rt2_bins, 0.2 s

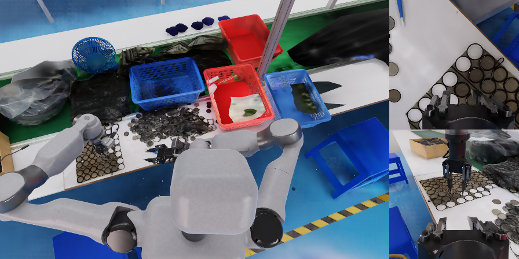R 354 236 79, 10 88 -47, 99 -11 0, 39. L 385 425 17, 1 -1 -100, -88 47 -1, 40. Camera -81 3 1131, 49 0 -87, 1 -100 1

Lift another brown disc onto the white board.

0 128 128 128 128 128 128 139 128 128 127 128 128 128 145
